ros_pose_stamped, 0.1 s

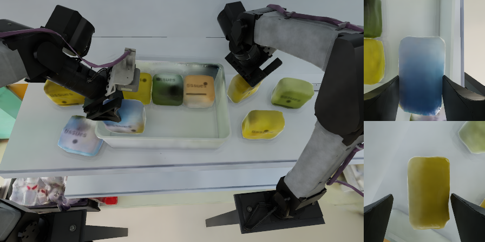R 389 -288 101, 30 -56 -77, -89 -45 -2, 81. L 253 93 156, -5 -65 -76, -100 10 -2, 53. Camera -32 -10 618, 46 -9 -88, -10 -99 5
right_pose: {position: {x: 0.3891, y: -0.2879, z: 0.1013}, orientation: {x: 0.801, y: -0.494, z: 0.292, w: 0.168}}
right_gripper: {position: 0.0815}
left_pose: {position: {x: 0.2529, y: 0.0925, z: 0.1564}, orientation: {x: 0.628, y: -0.697, z: 0.239, w: 0.250}}
left_gripper: {position: 0.0528}

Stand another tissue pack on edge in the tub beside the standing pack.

right_pose: {position: {x: 0.3825, y: -0.2958, z: 0.0921}, orientation: {x: 0.794, y: -0.501, z: 0.290, w: 0.184}}
right_gripper: {position: 0.0707}
left_pose: {position: {x: 0.2529, y: 0.1032, z: 0.1227}, orientation: {x: 0.636, y: -0.691, z: 0.234, w: 0.249}}
left_gripper: {position: 0.0405}
